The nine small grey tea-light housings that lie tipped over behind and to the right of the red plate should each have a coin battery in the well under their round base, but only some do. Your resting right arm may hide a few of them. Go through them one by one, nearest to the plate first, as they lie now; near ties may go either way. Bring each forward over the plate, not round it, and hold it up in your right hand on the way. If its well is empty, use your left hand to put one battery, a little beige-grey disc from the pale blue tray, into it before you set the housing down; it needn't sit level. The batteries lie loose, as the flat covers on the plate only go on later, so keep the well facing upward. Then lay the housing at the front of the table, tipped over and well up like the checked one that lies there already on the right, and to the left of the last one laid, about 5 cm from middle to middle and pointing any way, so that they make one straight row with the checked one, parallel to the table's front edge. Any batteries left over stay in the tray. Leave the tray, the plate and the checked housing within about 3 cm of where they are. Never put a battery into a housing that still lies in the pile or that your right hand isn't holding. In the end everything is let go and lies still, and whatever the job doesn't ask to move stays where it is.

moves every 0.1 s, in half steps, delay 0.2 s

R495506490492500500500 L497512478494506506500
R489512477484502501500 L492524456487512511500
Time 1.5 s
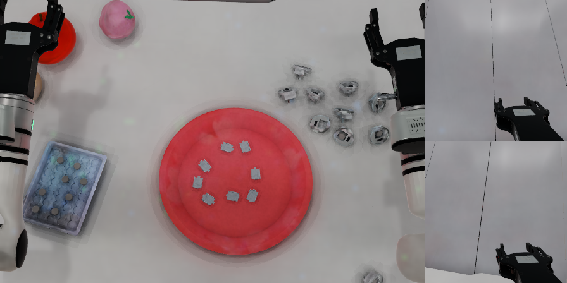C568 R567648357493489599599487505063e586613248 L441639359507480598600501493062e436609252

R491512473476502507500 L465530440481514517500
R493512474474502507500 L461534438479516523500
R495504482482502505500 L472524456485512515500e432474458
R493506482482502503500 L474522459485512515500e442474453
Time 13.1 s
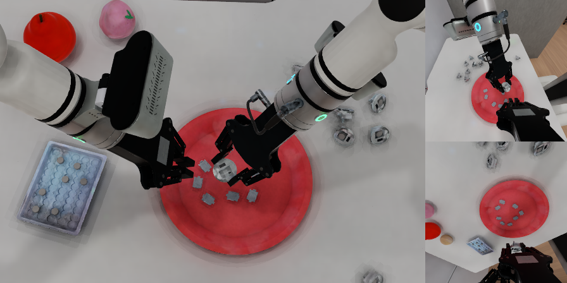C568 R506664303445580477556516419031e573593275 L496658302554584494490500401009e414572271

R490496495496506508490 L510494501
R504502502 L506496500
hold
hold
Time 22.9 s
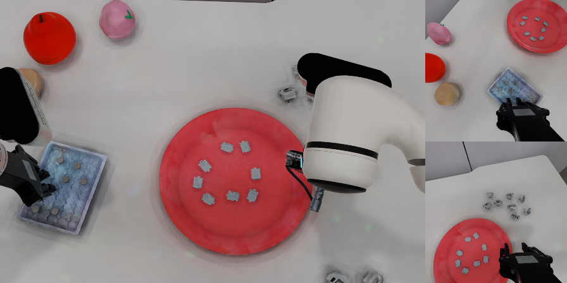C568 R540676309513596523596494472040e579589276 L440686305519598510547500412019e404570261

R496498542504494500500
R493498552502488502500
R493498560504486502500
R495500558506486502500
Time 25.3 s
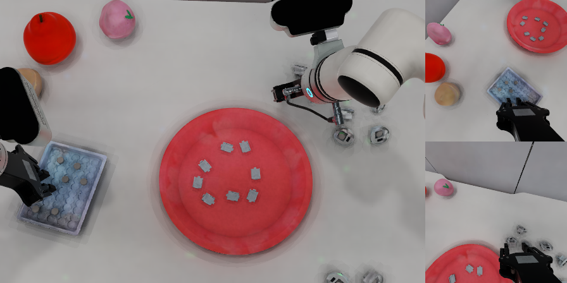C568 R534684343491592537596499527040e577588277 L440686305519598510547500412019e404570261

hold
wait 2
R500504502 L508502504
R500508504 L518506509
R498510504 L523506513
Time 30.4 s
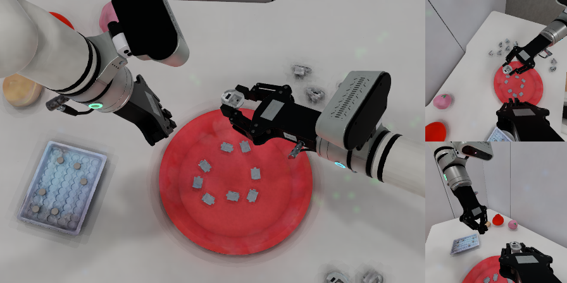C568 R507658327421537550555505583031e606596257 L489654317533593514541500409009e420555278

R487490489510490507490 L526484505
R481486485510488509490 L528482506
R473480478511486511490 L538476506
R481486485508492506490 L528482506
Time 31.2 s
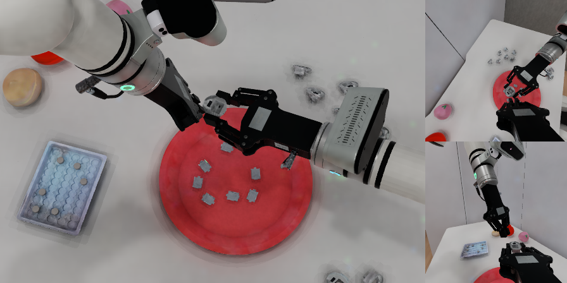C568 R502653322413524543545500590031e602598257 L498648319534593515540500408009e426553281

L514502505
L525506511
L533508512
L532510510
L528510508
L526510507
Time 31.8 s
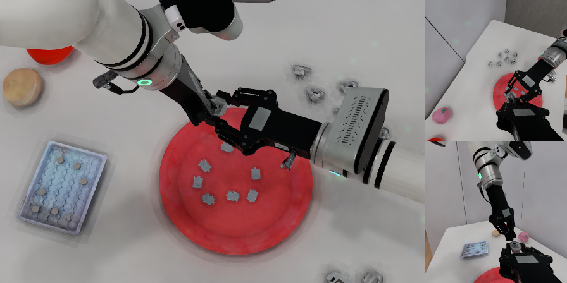C568 R502653322413524543545500590031e602599257 L503649321534593515541500409009e430555283

L516506505
L508502500
L502500500500500500514
L500500500500500500506
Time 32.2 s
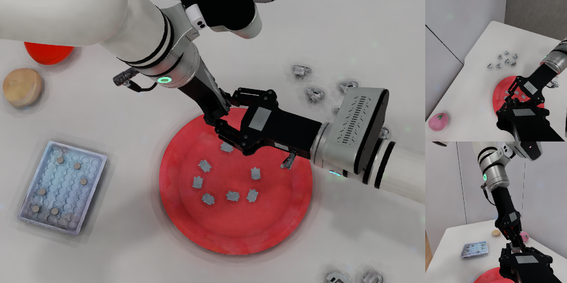C568 R502653322413524543544500590031e602599257 L506650322534593515540500408009e433556284

hold
hold
hold
hold
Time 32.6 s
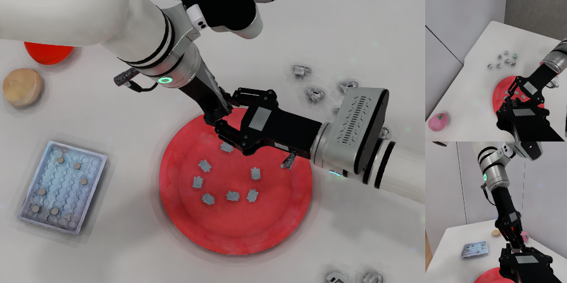C568 R502653322413524543544500590031e602599257 L506650322534593515540500408015e433556284

hold
L494488500
L490474497
L478446493
L468426490
L476448499
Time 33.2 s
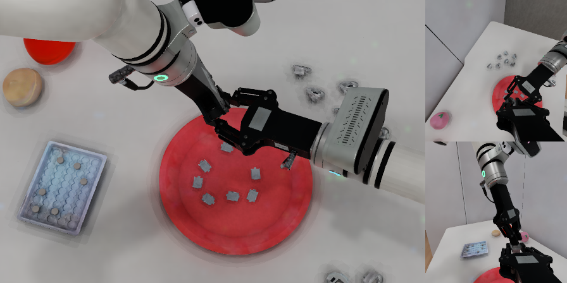C568 R502653322413524543544500590031e602599257 L504646320534593514540499408015e431553283

L488482505
hold
hold
hold
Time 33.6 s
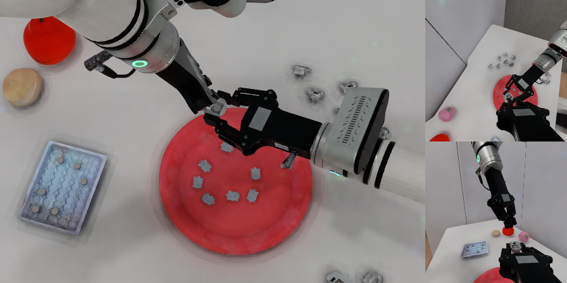C568 R502653322413524543544500590031e604598256 L501639320534593515540500408015e427549281

R513510479498500494490 L476506493
R526520459495500490490 L453512485502498500500
R537526446491502485490 L441516485500494500500
R539530442491502483490 L447514489500494500500
R537526444491502485490 L455512489
R537528446491502485490 L455512487500496500500
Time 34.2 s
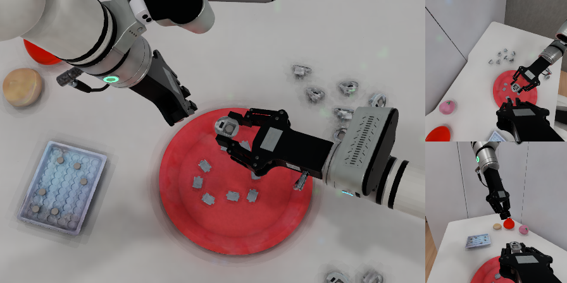C568 R508658313416534543545500589031e610596251 L492642317534593516542500409015e420548278

R537528442491502485490 L451514489500494500500
R535526444493500488490 L453514489500494500500
R537526444491500485490 L449514487500494500500
R539530444489502483490 L445514485
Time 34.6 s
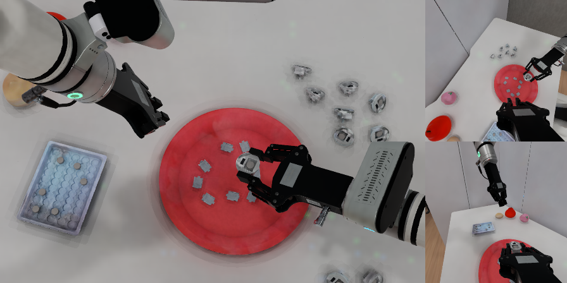C568 R515663302420544541546500589031e616594244 L484644315534593516544500410015e414548273

R531522454493502486490 L453512489500494502500
R531522454491502485490 L451514487500492500505
R535524448489502481490 L445516483502494500505
R524516463493500488490 L455512487
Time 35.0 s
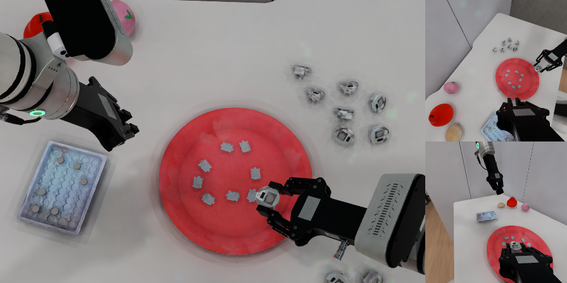C568 R522669293426555539547501588031e620591239 L475647312534592518546500411016e408548268

R520516465493500488490 L457512490
R526522459489502481490 L449514485500496498500
R529524451487502479490 L435520478498490500500
R526522455489502479490 L437518481498490500500e476490463
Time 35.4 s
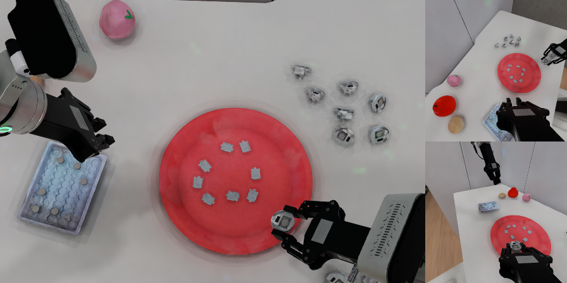C568 R527673285434566536548500588031e623589236 L465650309533593519548501412019e403547262

R524524461489502479490 L443518483500492500500
R520524465487502479490e495500518 L447518485500492500500
R514522469487502481490e490504528 L453518485500494500500
R512520473489502481490 L457518488498492500500
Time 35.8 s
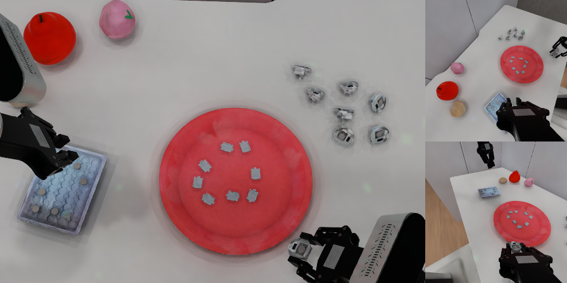C568 R532678278444577532550500587031e623589235 L455653306532593520552500414019e399547256

R509520476489502479490 L462518490500492500500
R507520478487502479490 L466520490500492500500
R501518484489500483490 L470520490500492500500
R501520486491500485490 L474520491500492500500
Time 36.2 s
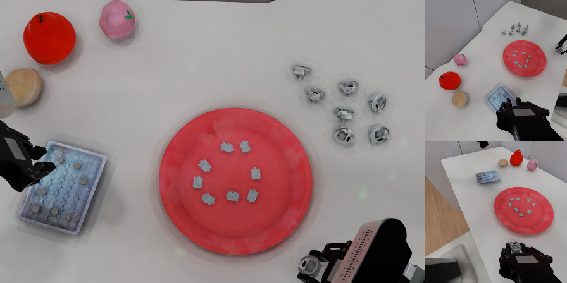C568 R536683273459588525552500585031e620591241 L447657303531593521556500417019e396548251

R501520490494500492490e484522497 L478520493
R502522492e493520480 L480520495500494500500
R502520494 L488520495498492498500
R502518496 L490520493500494500500
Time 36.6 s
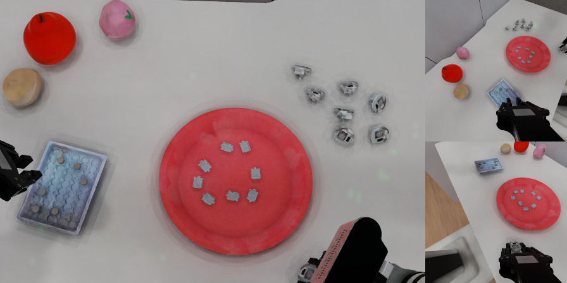C568 R536687271465591522552499586031e616595244 L442660302530593523559501419019e395549249

R500516496 L492520496
R502516496 L496516496500498498500
R500510496 L500510498
R500508496e499510482 L500510498
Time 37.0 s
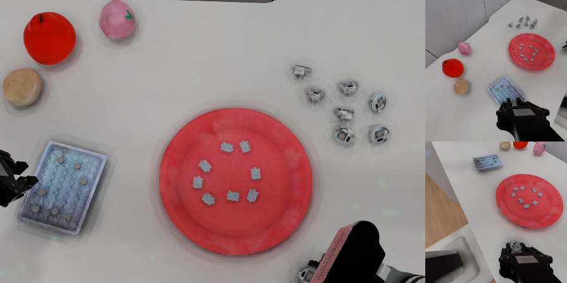C568 R537690271465591522552500585031e615597241 L440664301529593524561501421019e394551248

R500508498e497512480 L498514500
R502506498 L498516498
R502504498 L500514496e502504506
R500502498500500500514 L500508498e502500506
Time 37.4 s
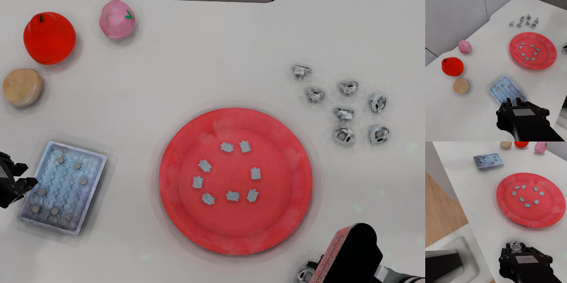C568 R537691271465591522552499586031e615598239 L439666301529593524562500422019e394553248

R500502498500500500510 L504500506
R500502498500500500507 L504498506
hold
hold
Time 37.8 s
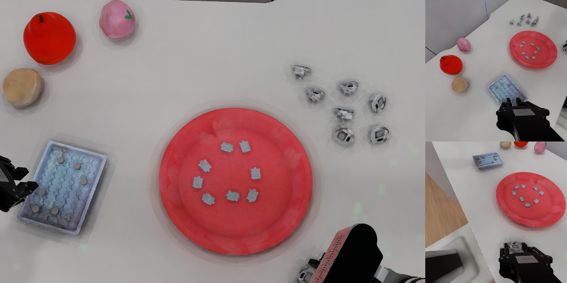C568 R537692271465591522552499585041e615598239 L439667301529593523562500422019e394553248

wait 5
R506474496
R512450493
R515440511500510500500
R521442527502520500500
R519454549504526500500
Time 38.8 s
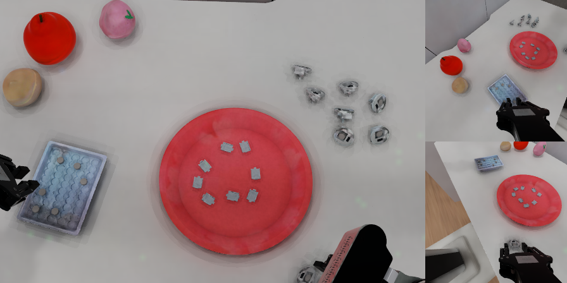C568 R539685270466591522554500584041e617596239 L439667301530593524562500422019e394553249

R519468561502530500500
R511482547502520500500
R507488548502518500500
R515494561502528498500
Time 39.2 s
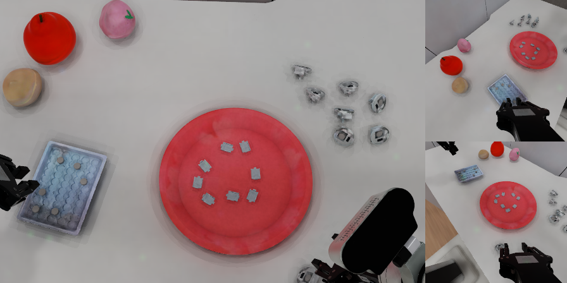C568 R542678280470591530568498573041e617595240 L439667301530593524562500422019e394553249

R509494553504520498500
R505496548502520500500e485504523
R513496563502530500500e478506531
R509496549502520500500
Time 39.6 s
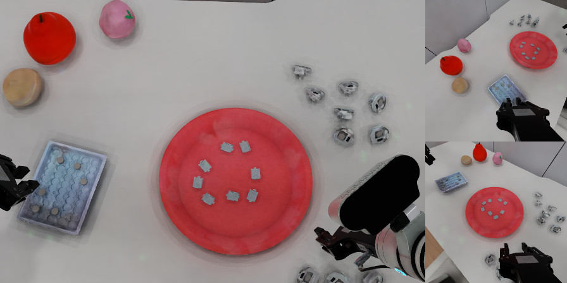C568 R544677290476591535579498561041e614597243 L439667301530593524562500422019e394553249

R506496540502520500500
R509498551502530500500
R509496559504534500500
R507498552502532500500
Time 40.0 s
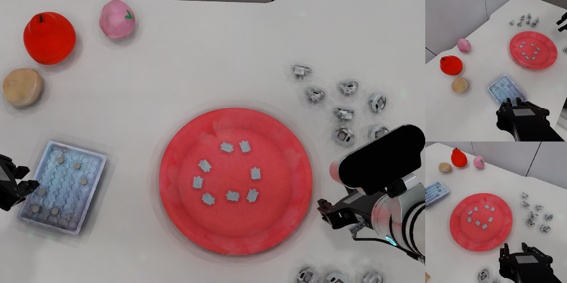C568 R547676301483590540589496545041e610599247 L439667301530593524562500422019e394553249

R507500546502532500500
R507500546502534498500
R506504538502534498500
R502504536504534500500
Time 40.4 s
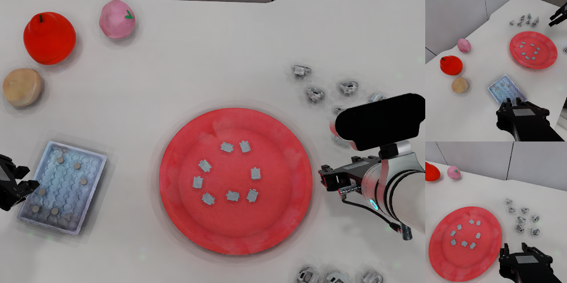C568 R550677311495589545598495521041e602603251 L439667301530593524562500422019e394553249

R502506528502534500500
R504506528502534500500
R503508524502534500500
R503510522502534500500
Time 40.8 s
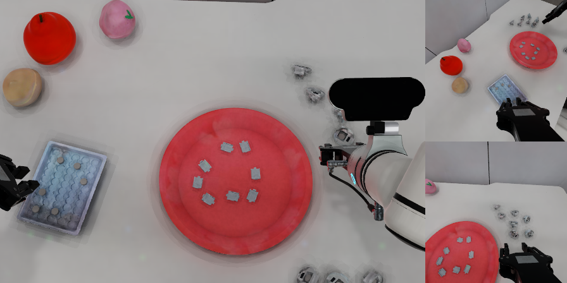C568 R551678318506588547600495496041e592607254 L439667301530593524562500422019e394553249

R501512518502532500500
R503512516502532500500e459496524
R503512510502534500500e458492528
R503510510502532498500
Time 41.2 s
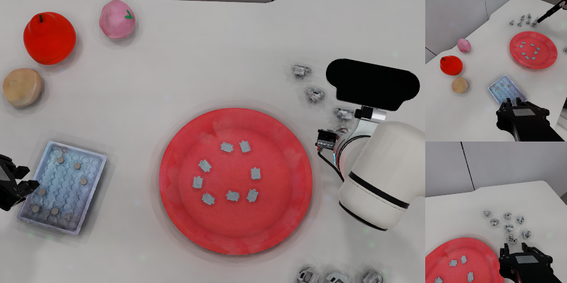C568 R552680322517587545596496472041e583609257 L439667301530593524562500422019e394553249

R500506504500518498500
R500508504500518500500
R504510504502528500500e469486522
R502510504500518500500e481484523
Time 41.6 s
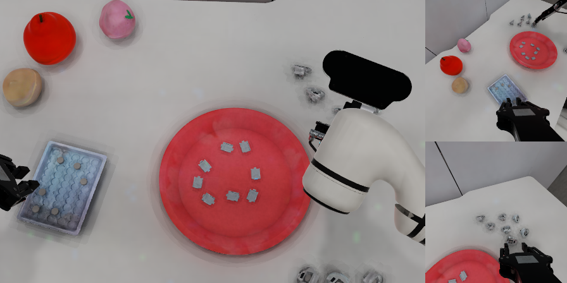C568 R553682323526587542589495455041e576607260 L439667301530593524562500422019e394553249

R502508506
R504506504
hold
hold
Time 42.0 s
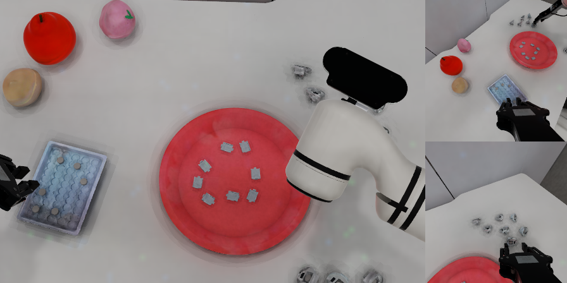C568 R553684324529587540585495448041e573606263 L439667301530593524562500422019e394553249

hold
R502506504
R506512508
R508516508
R506518508
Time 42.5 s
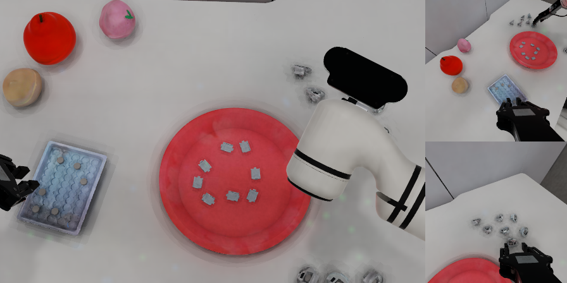C568 R554685325529587540585495448041e573606263 L439667301530593524562500422019e394553249

R504516508e501486514
R504514506e503484518
R507504510
R508506506
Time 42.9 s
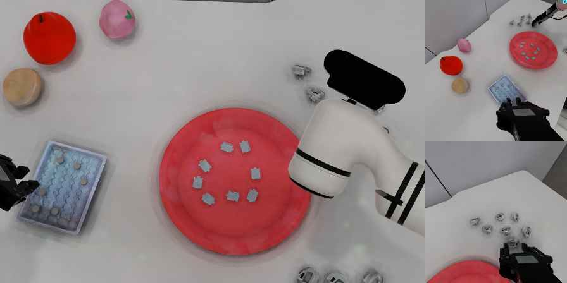C568 R554689326529587540586495448041e573605264 L439667301530593524562500422019e394553249

R504510506
R504512504
R502510504
R500506502500500500478e501488514
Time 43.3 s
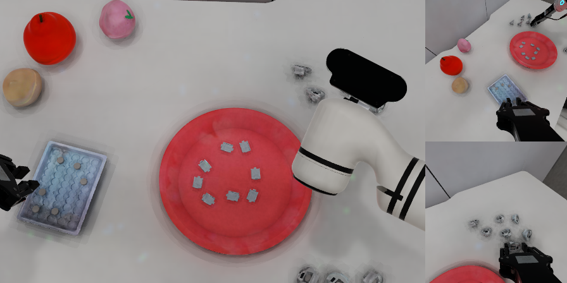C568 R556690327529587540585495448041e573604265 L439667301530593524562500422019e394553249

R500502502502500500478e503484516
R504496506502498498485
R502496504500500500488
R498498502500500500488
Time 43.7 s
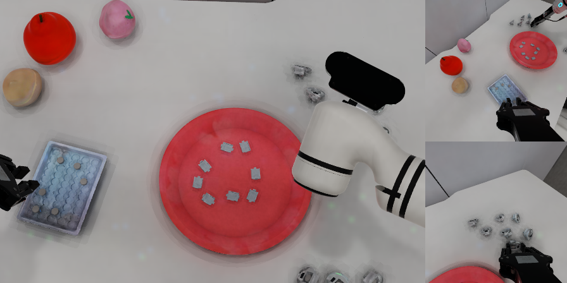C568 R556691327530587540585495448031e573602267 L439667301530593524562500422019e394553249

R500498502500500500488
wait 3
R496476498
R492454498
R474432499496492504490
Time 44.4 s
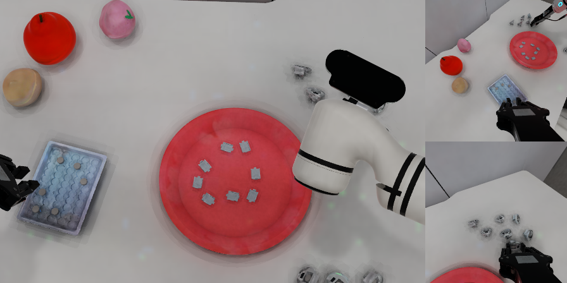C568 R556690327530587540585495448031e574601268 L439667301530593524562500422019e394553249

R460424494488486505490
R448424493482480507490
R440428491477478509490
R437432489477478509490
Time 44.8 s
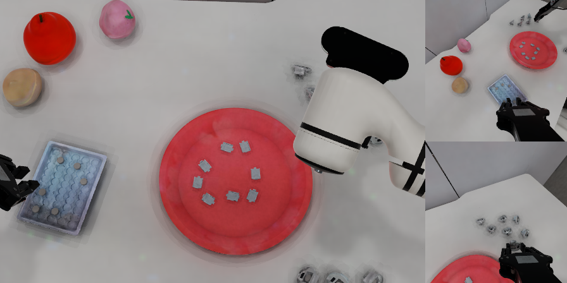C568 R548676325523591534590493457031e575595272 L439667301530593524562500422019e394553249

R435436488477476509490
R435440486475476509490
R435440486477478509490
R437442487477478509490
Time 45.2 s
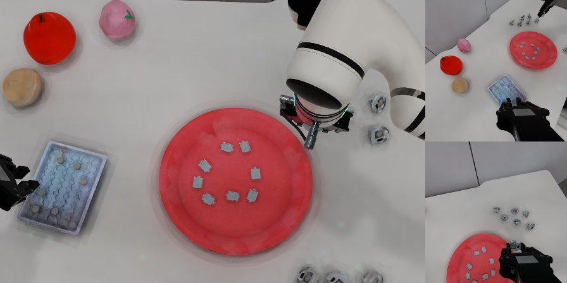C568 R535664321512597520597493476031e570586278 L439667301530593524562500422019e394553249

R437444487475478509490
R450454491480482507490
R460466492484486505490
R480484493490494503490
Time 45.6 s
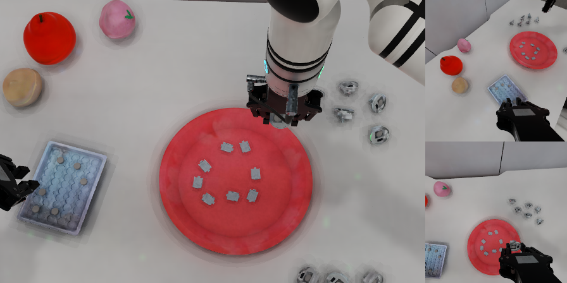C568 R522653318504600505600497494031e561576282 L439667301530593524562500422019e394553249

R494496498
hold
hold
hold
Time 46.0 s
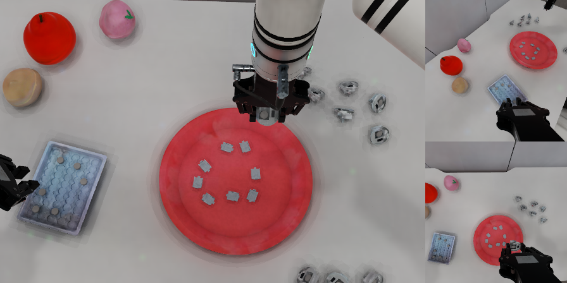C568 R520651318502600501600498496031e559574282 L439667301530593524562500422019e394553249

hold
R503512482502492502490
R504522464506482504490
R509528452508470504490
R509530450510466507490
R511532451512464509490
R509530450512464509490
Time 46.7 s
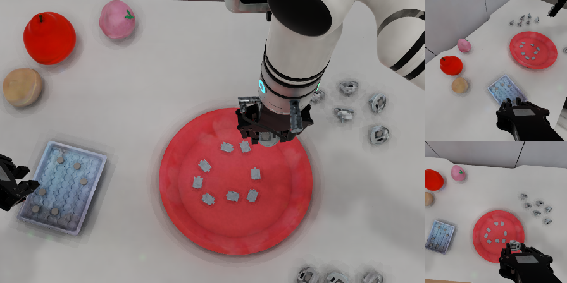C568 R521656309498600506599501514031e568582280 L439667301530593524562500422019e394553249

R507530450512464509490
R507530450510466509490
R509530450510466509490
R509530452512466509490
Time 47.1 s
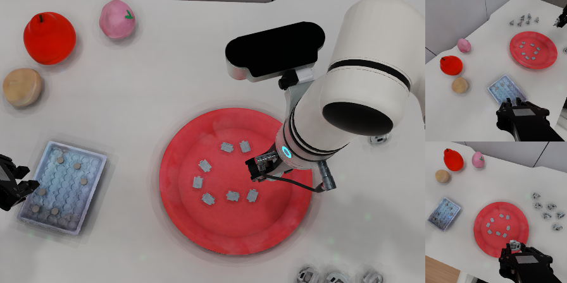C568 R522662299489599512592505539031e580591274 L439667301530593524562500422019e394553249

R509530448510466509490
R507530448510466509490
R507530450510466509490
R509530448510466509490
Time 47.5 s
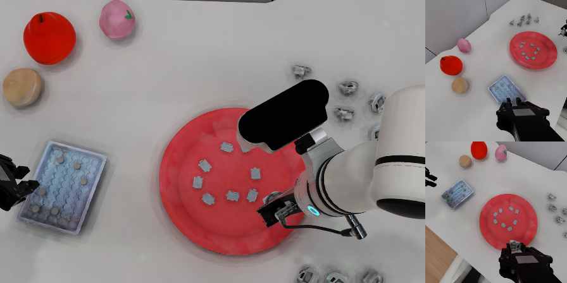C568 R524668290480597516579506561031e592596267 L439667301530593524562500422019e394553249

R509530452510466509490
R509530454510466509490
R508528460510468509490
R508528464510468507490
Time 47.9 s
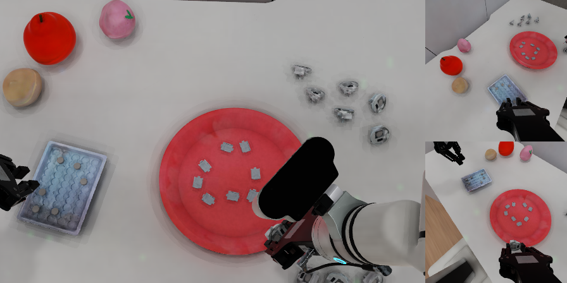C568 R525674282471594516562505578031e601598259 L439667301530593524562500422019e394553249

R506528470510468507490
R506526472510466509490
R507526480510468509490
R509526484508470506490
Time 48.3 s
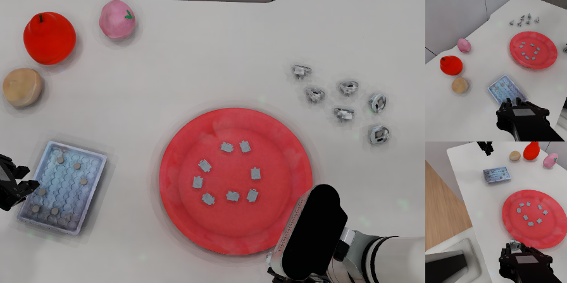C568 R525679274460591515537501593031e609596253 L439667301530593524562500422019e394553249

R507526486508474506490
R507524490508476504490
R506524492504488502490
R504522498
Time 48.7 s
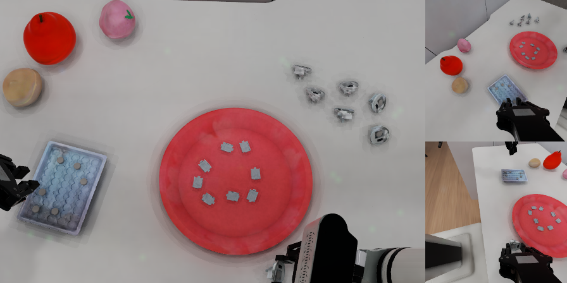C568 R526684271453588511517497598031e613593251 L439667301530593524562500422019e394553249

R502520496
R498516494
R498510496
R498510498e497516486
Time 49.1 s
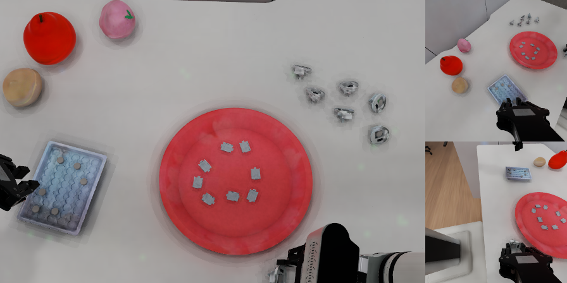C568 R526688271453588511517496599031e613594250 L439667301530593524562500422019e394553249

R498514498e497518482
R498512498
R498508498
R498504498
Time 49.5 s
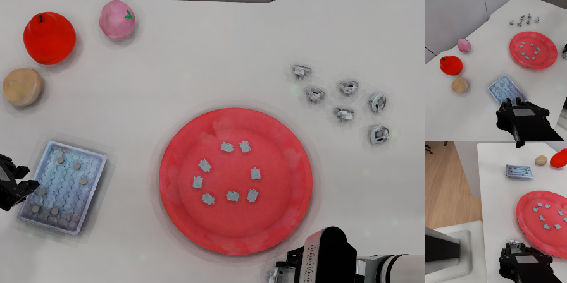C568 R527691271453588511516496599031e613595248 L439667301530593524562500422019e394553249

R498504498
R498504498498498500514
R498502498498498500510
R500500500500500500507e501510486
